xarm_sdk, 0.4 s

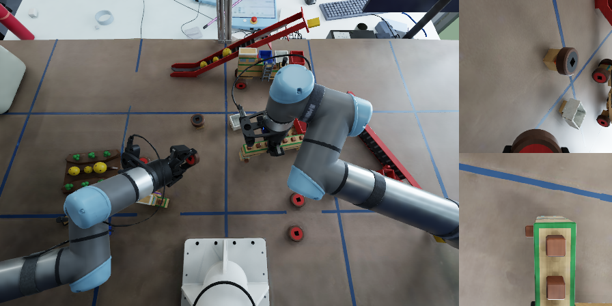R 411 -150 90, -5 -4 -100, 97 22 -6, 32. L 370 108 105, 53 -53 -66, 58 -35 74, 52. Camera 184 -5 699, 32 -2 -95, -3 -100 1
right.set_servo_cartesian([411.0, -150.3, 89.6, -176.6, 1.8, 102.8])
right.set_gripper_position(315)
left.set_servo_cartesian([370.2, 107.8, 104.9, 132.0, 6.9, 51.3])
left.set_gripper_position(500)

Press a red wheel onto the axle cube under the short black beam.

right.set_servo_cartesian([415.0, -162.5, 190.5, -175.2, 0.3, 99.6])
right.set_gripper_position(4)
left.set_servo_cartesian([381.6, 95.2, 117.7, 129.8, 1.0, 45.6])
left.set_gripper_position(106)
